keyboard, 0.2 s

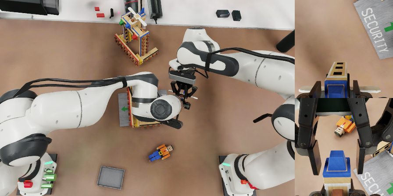R 215 920 344, -6 80 -60, -90 22 38, 32. L 197 888 322, 38 84 39, -90 23 37, 51. Camera 1117, 4 93 35, 100 -4 0

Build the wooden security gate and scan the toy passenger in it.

R> x32 L> a3 r8 s4 x1
